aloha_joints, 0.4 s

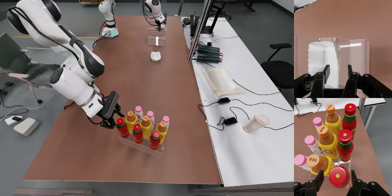R joints -12 -14 -41 -132 21 142 -59, 385 -951 316, 53 -7 -85, -14 -99 -1, 61. L joints -24 26 -7 -98 35 116 -40, 629 317 197, 20 44 -88, -6 -89 -46, 39. Camera 534 -1246 930, -2 59 -80, 100 4 0
[-0.411, 0.449, -0.127, -1.703, 0.609, 2.020, -0.700, 0.46, -0.210, -0.245, -0.716, -2.311, 0.364, 2.480, -1.024, 0.72]

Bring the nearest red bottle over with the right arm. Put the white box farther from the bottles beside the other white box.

[-0.410, 0.449, -0.128, -1.703, 0.610, 2.020, -0.703, 0.00, -0.203, -0.237, -0.718, -2.304, 0.364, 2.483, -1.024, 0.00]
